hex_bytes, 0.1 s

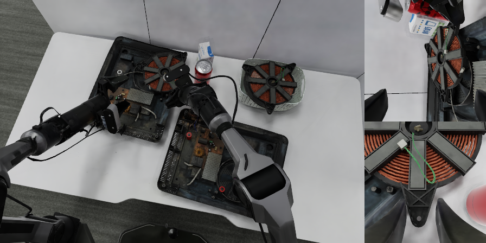R -8 784 393, -27 81 52, 86 -4 50, 28. L -170 694 348, 63 40 67, -11 89 -43, 87. Camera 859, 0 94 35, 100 0 0

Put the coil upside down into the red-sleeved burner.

7F9802803800800800BBB8008008008008008001E1
